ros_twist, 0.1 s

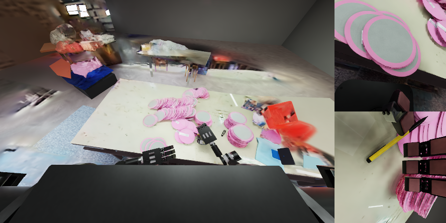R 570 -337 42, 41 76 -51, 91 -39 14, 30, tips -22 93 160, -35 120 149, -40 142 127, -36 162 102. L 304 58 64, -47 -61 -64, -85 52 14, 117, tips -32 -93 163, 55 -218 212, 50 -243 185, 46 -260 152. Base. Camera 108 -2 932, 65 0 -76, 0 -100 0

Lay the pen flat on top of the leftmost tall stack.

right_twist: {linear: {x: -0.002, y: 0.000, z: -0.009}, angular: {x: 0.00, y: 0.00, z: 0.00}}
right_gripper: {position: 0.029}
right_thumb: {thumb_x: 0.000, thumb_y: 0.000, thumb_z: 0.000}
right_index: {index_x: 0.000, index_y: 0.000, index_z: 0.000}
right_middle: {middle_x: 0.000, middle_y: 0.000, middle_z: 0.000}
right_ring: {ring_x: 0.000, ring_y: 0.000, ring_z: 0.000}
left_twist: {linear: {x: 0.000, y: 0.000, z: 0.000}, angular: {x: 0.00, y: 0.00, z: 0.00}}
left_gripper: {position: 0.117}
left_thumb: {thumb_x: 0.000, thumb_y: 0.000, thumb_z: 0.000}
left_index: {index_x: 0.000, index_y: 0.000, index_z: 0.000}
left_middle: {middle_x: 0.000, middle_y: 0.000, middle_z: 0.000}
left_ring: {ring_x: 0.000, ring_y: 0.000, ring_z: 0.000}
cmd_vel: {linear: {x: 0.000, y: 0.000}, angular: {z: 0.00}}
